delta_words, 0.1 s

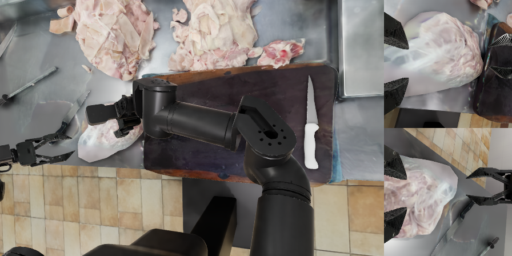R -495 649 -1, -78 57 -23, -29 0 96, 46. L -689 651 -79, 57 80 17, 29 0 -96, 48. Camera 750, -30 95 -2, 95 30 0

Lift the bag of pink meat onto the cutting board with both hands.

R left 6 down 11 near 5 tipaway 0 close 4 L right 3 down 12 away 1 tipaway 0 close 4
